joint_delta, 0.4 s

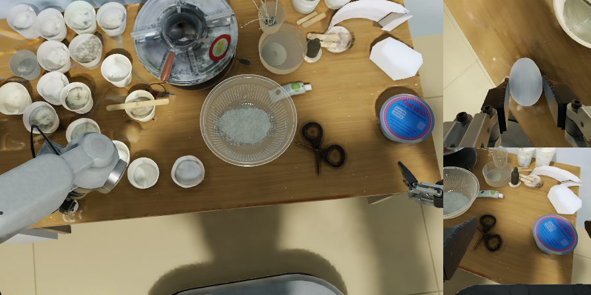R joints -116 76 74 133 19 -29 -41, 296 -342 270, 77 20 -60, 27 -96 2, 100. L joints 2 -40 76 -93 -150 -24 -74, 320 358 24, -13 37 -92, 81 -50 -31, 32. Camera 149 41 1237, 20 -3 -98, -13 -99 0

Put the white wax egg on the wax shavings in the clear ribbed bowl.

L448509486440494488429488
